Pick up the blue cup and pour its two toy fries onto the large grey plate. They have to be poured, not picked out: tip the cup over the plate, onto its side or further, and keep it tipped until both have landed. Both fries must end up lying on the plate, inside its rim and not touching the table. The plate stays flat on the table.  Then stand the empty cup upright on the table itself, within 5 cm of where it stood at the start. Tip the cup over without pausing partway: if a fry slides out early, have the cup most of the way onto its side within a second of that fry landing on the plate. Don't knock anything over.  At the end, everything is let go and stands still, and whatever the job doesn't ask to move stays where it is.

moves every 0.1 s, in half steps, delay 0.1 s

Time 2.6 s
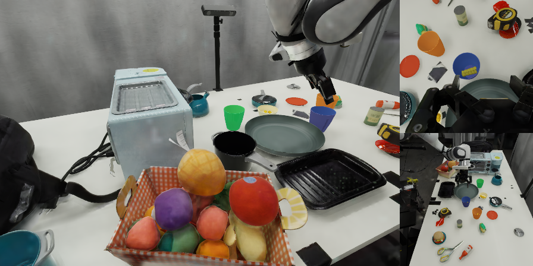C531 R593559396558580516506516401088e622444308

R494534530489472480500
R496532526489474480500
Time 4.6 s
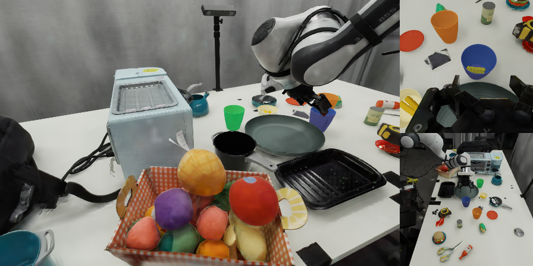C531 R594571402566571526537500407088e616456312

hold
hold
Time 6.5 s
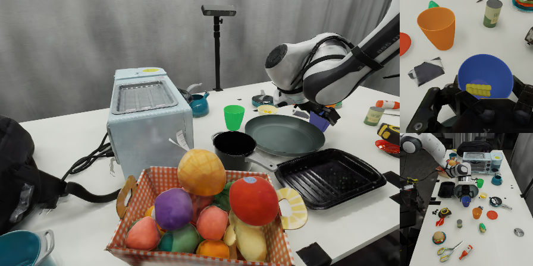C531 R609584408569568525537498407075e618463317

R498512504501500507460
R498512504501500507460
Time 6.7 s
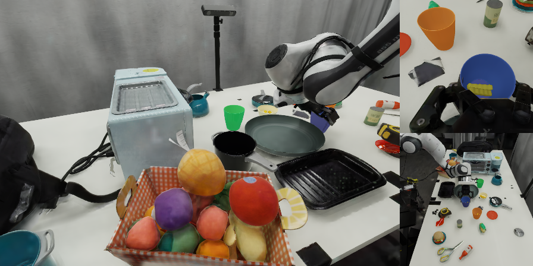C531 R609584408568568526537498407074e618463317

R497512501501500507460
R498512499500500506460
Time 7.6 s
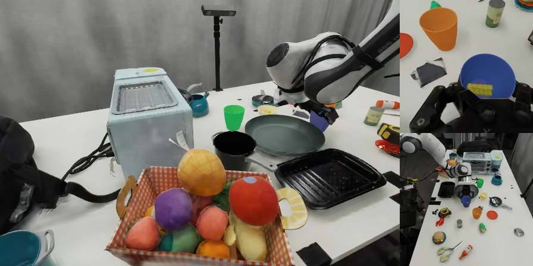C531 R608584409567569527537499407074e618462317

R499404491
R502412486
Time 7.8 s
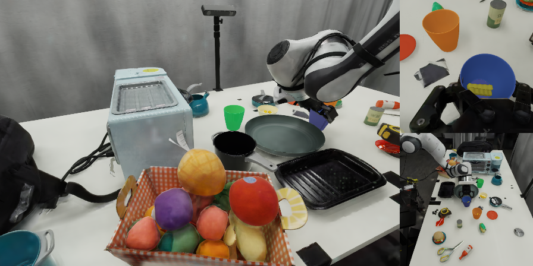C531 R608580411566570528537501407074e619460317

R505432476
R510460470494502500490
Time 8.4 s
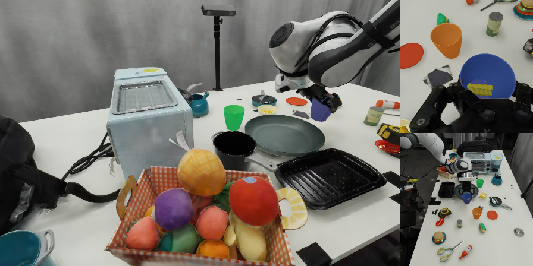C531 R608573409566570527537500407074e621455315

R501488492
R501492498
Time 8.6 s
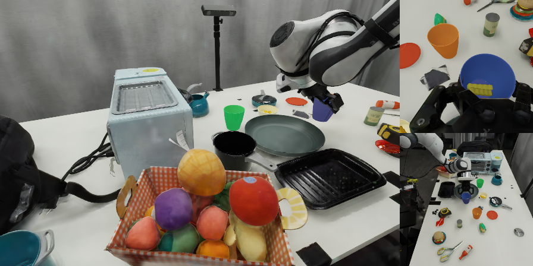C531 R608572408567570526537499407074e621453314

hold
hold
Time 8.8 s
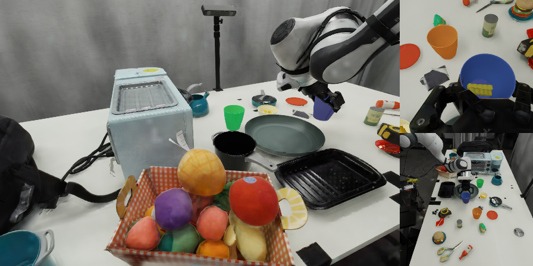C531 R608571408566570526536499407074e621453314

R499506502
R499506502
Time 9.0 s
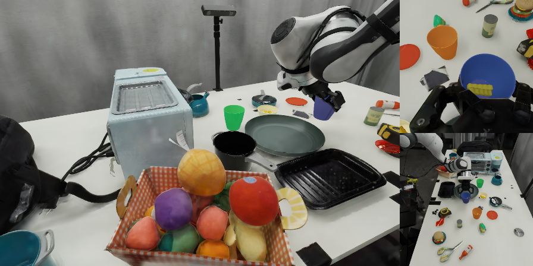C531 R609571408567570525536499407074e621453314

R497504503
R497504503
R497504503
R498504504
R498504504
R498504504
R498504504
R498504504
R498502504
R498502506
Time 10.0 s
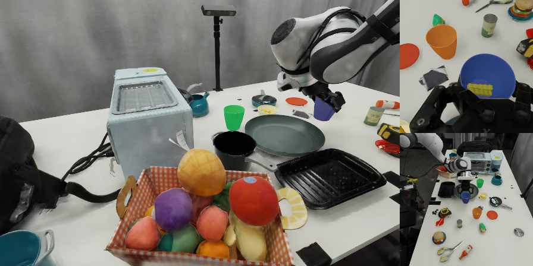C531 R609572408567570525536499407074e621453314

R498500506
R498500506
R498500506
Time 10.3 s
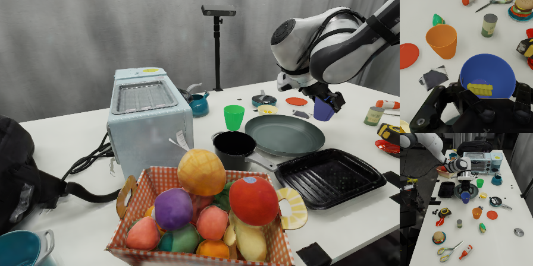C531 R609572408567570525536499407074e621453314

hold
hold
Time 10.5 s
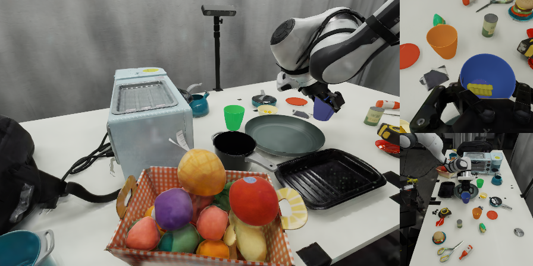C531 R608572408566570525536499407074e621453314

hold
hold
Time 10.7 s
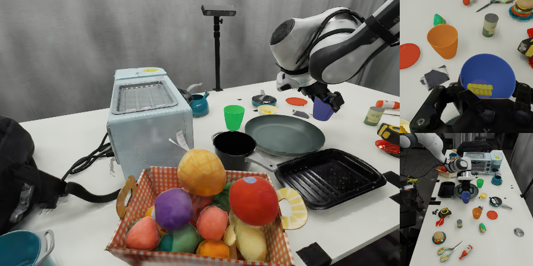C531 R608572408566570526536499407074e621453314

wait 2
R485488494495500511490
R469476487491500522490
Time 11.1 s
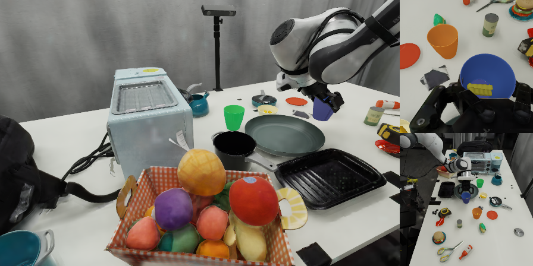C531 R608572408566570525536499407074e621453315

R444466477486500535490
R426452470481498546490
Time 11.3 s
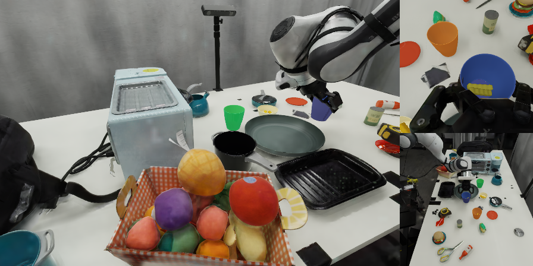C531 R605572408562575523535500406074e622452315

R416450462479498552490
R414452456478498554490
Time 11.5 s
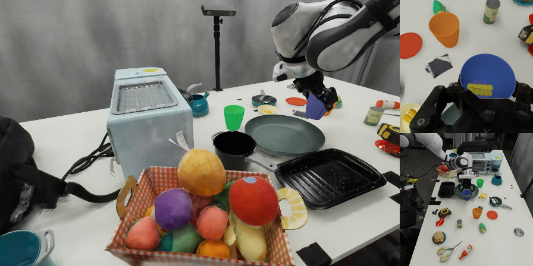C531 R598569407552583519534500406074e625449315

R417464449478498554490
R417474444480498554490
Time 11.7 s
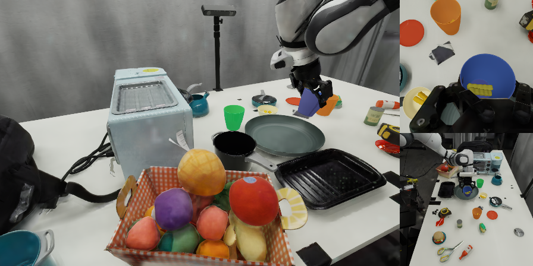C531 R591566405540590514534500406074e628446314

R419484445480498554490
R421488446481498553490
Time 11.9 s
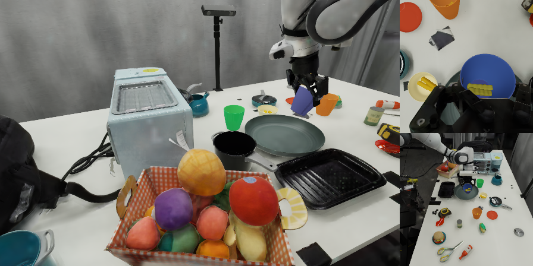C531 R585565403531595511533500406074e630445315

R424492447481498553490
R428494449483498553490
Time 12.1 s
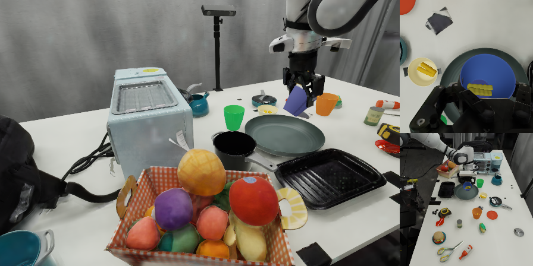C531 R577565400515599504532499405074e634444316

R432496450483498553490
R437498453483500552490
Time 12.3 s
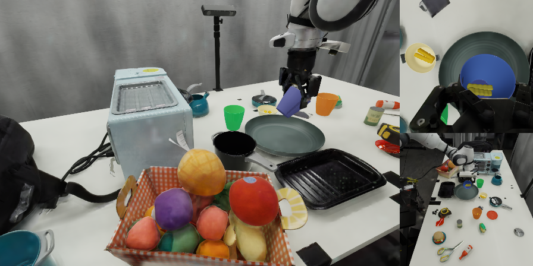C531 R571565397501600499531499405074e637443317

R442500457483500552490
R443506459485500552490
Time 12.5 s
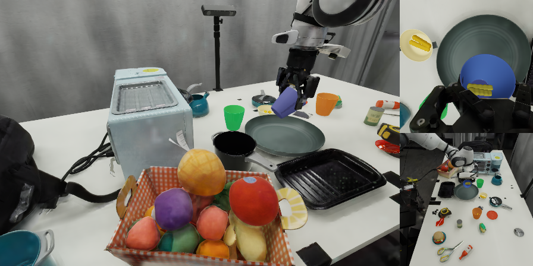C531 R567565395488599495530499405074e641443318

R445512465484500554490
R451514467487500553490
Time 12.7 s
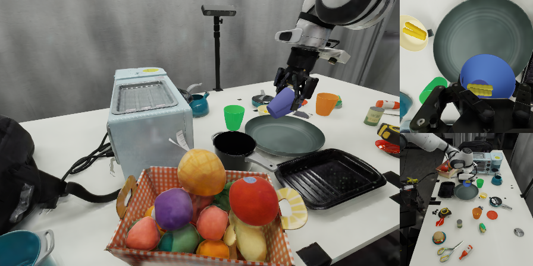C531 R564565394478597492529498404074e644444319

R465512475490498539490
R469510476492498540490
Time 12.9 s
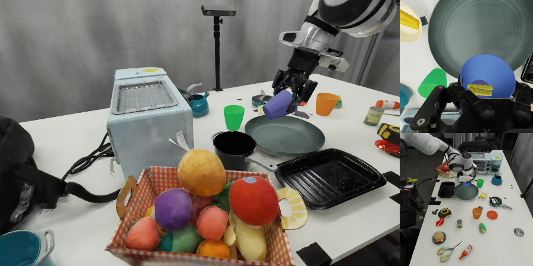C531 R560566392466593488529498404074e648446322

R469508476493498538490
R470504477495498535490
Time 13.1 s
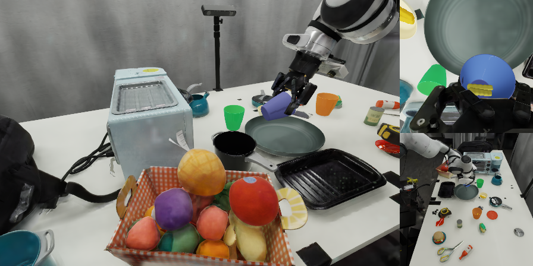C531 R558567391456588485528498404074e653449325

R474506479493498534490
R474506479494498536490
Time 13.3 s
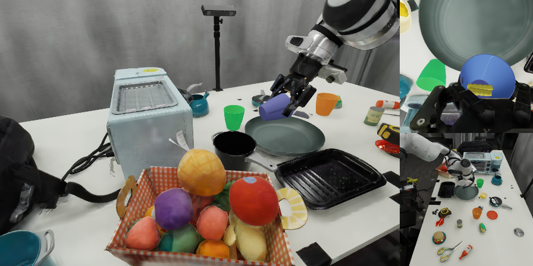C531 R557568391449584483528498404074e656452327

R474504479494498536490
R476504479492498542490
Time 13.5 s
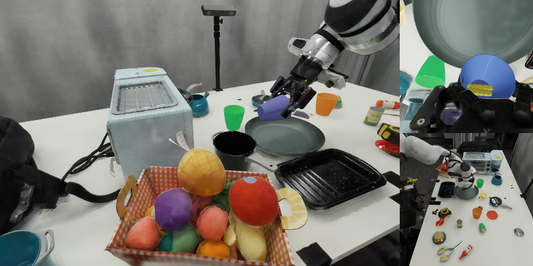C531 R555569390442579481528498404074e660455328

R476504479491498548490
R479500483489498554490
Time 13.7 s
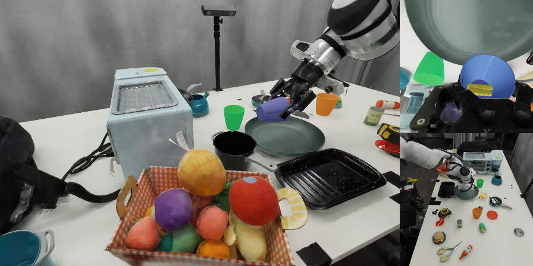C531 R554569389434573479528498404074e665460330

R482498486487498557490
R483496489487498559490
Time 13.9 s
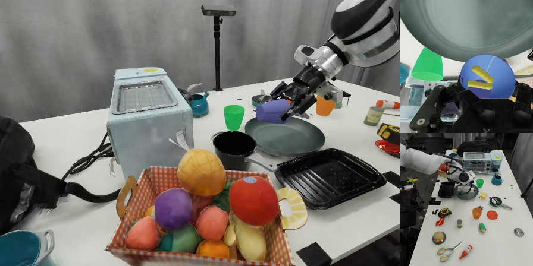C531 R554570389426563477528498404074e671466332

R482490491487498559490
R481486492487498557490
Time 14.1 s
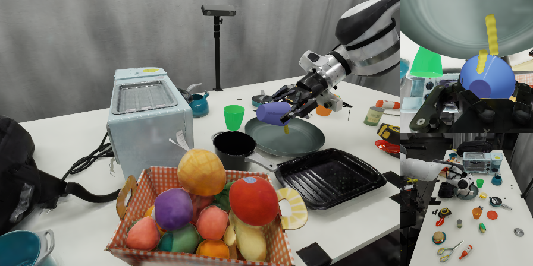C531 R554570388420555476528498404074e676472333

R481484494488498556490
R481482494494496541490
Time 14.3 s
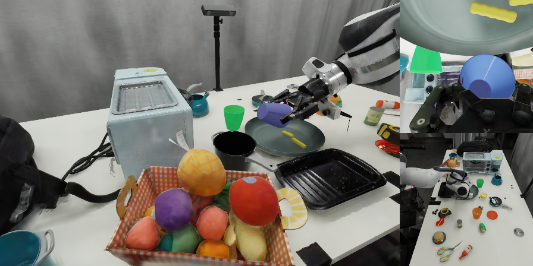C531 R554571388412540474527497404074e681482333

R481482494498496527490
R481482492500496515490
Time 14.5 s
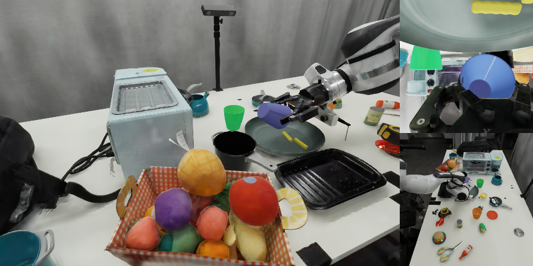C531 R553571389409532474526498404074e683488333

R483478489503494508490
R486478488505494504490
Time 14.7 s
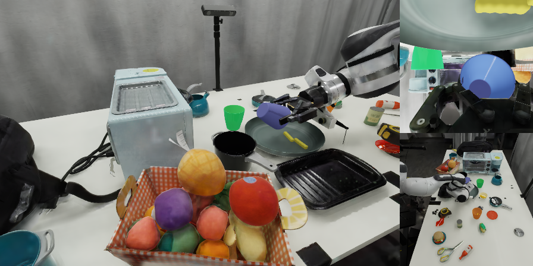C531 R552571389408530475526498403074e684490333

R488480487503494503490
R493488486504494502490
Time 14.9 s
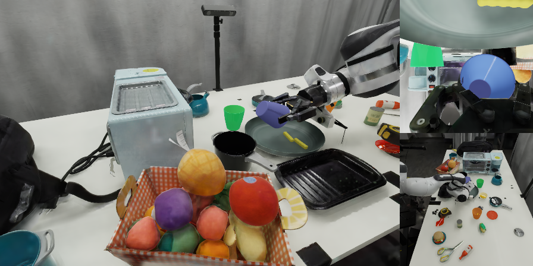C531 R551569389408529474527499404074e684490333

R496496488
R499502491
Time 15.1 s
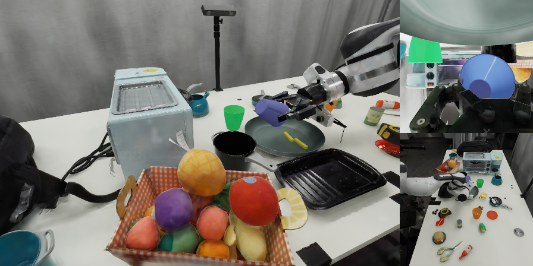C531 R551568388408529473528500404074e683490333

R500502494
R500504494
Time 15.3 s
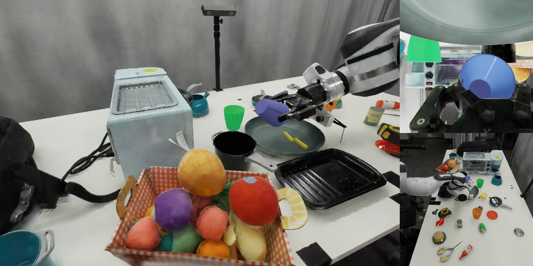C531 R551568388408528473528500404074e683490333

R502504494
R503504497
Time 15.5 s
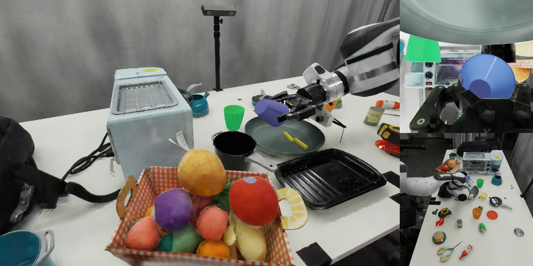C531 R550568388408528473529500404074e683490333

R505504498
R504504500
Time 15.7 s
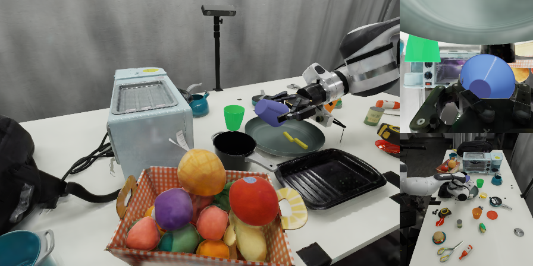C531 R551568387408529473529500404074e683490333

R503502499
hold
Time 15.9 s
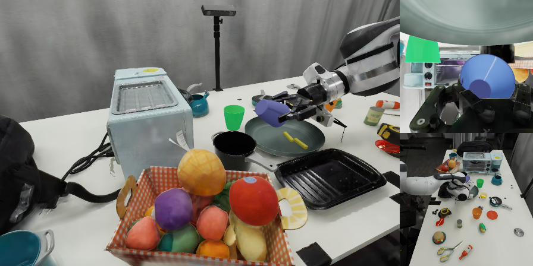C531 R551568387409530472529500404074e683489333

hold
hold
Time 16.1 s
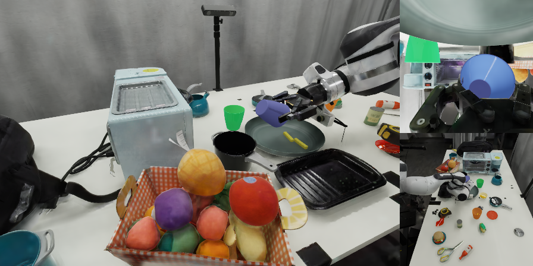C531 R551568387409530472529500404074e683489333

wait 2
R503498503502502490490
R509496506505500478490
R516492509510500465490
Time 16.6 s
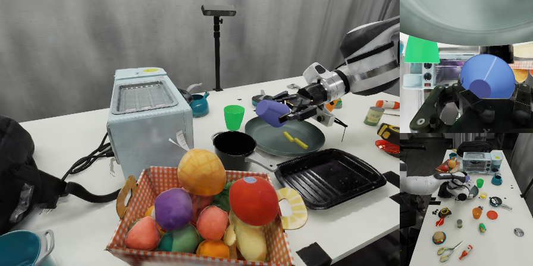C531 R551568387409531472529501404074e683487333

R524488510513500453490
R532486511515500443490
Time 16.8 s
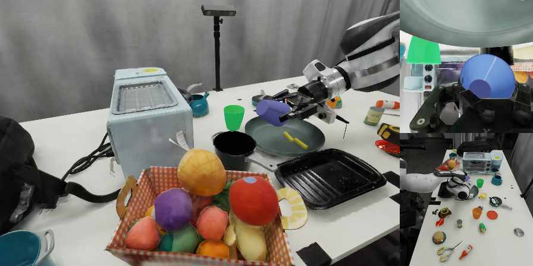C531 R552568388412539473529501404074e681481333

R541486510516500440490
R549486511517500438490
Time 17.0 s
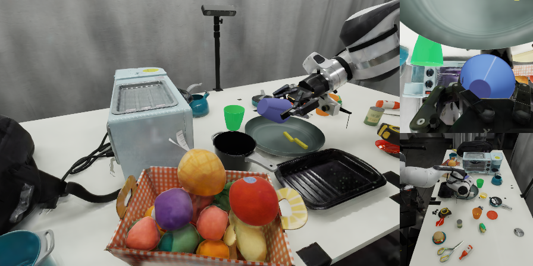C531 R554566390418551475530500404074e678473333

R557488513519498438490
R564492513519500438490
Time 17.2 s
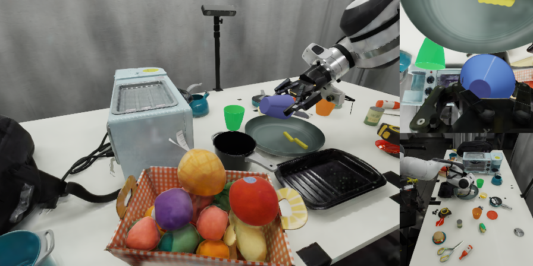C531 R558564391426562476530500405074e674464331

R569494515518500440490
R574498515517500442490
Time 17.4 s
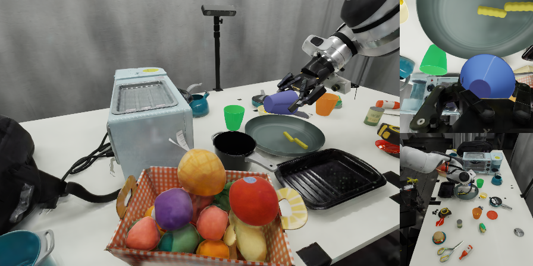C531 R562563393435573480531501405074e669455328

R576500516517500442490
R579504513515498443490
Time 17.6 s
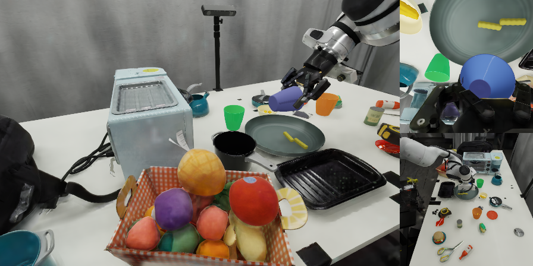C531 R567562396445582484531502405074e665449325

R582508510513498443490
R582512510513498443490
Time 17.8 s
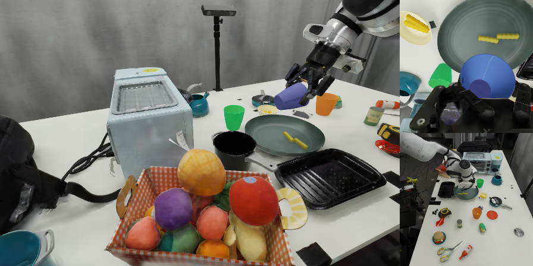C531 R573561398457589488532502405074e661444322

R584516511513498443490
R582522510514498445490
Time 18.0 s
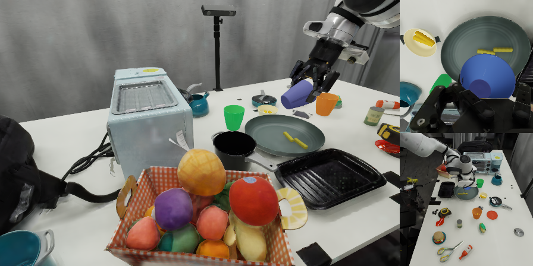C531 R579560400470595492533502405074e657441320

R580526511514498445490
R578534510514498445490
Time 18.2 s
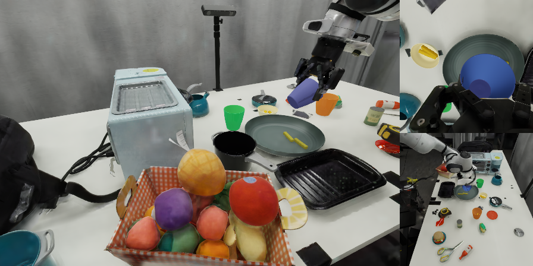C531 R586560402482598496533503406074e653438318

R575540511514498445490
R571548512514498445490
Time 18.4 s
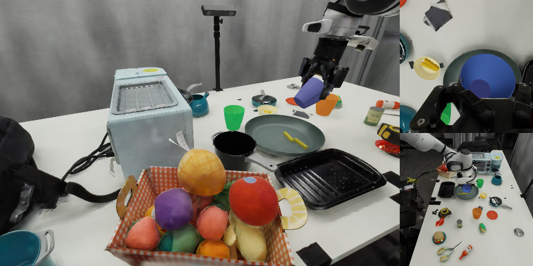C531 R592561404495600501534502406074e650437316

R566552512513498447490
R560558512513498447490
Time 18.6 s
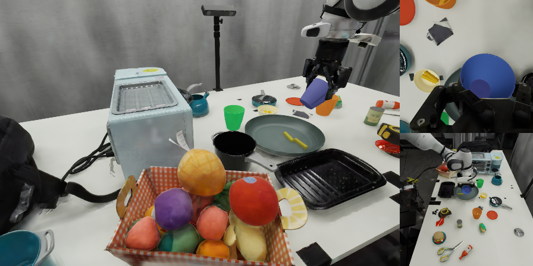C531 R597562405508600505535502406074e646437315

R556564512514500445490
R547570513516500446490
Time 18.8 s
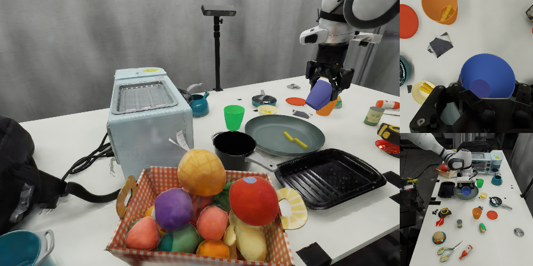C531 R603563406521597510536502407074e643437314

R540580514516500446490
R531588513516498446490
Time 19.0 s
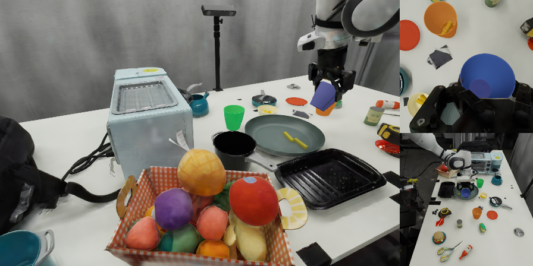C531 R606564407533593514536501407074e639439314

R527594513518498445490
R521598513518498445490
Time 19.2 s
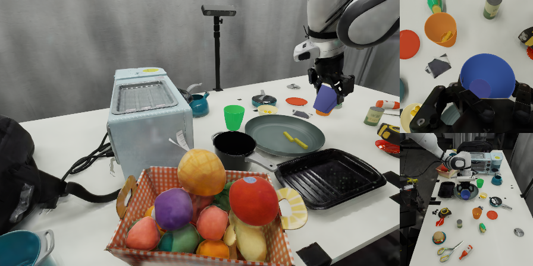C531 R609567408544588518536501407074e634442314

R514596512517498447490
R507586509512498460490
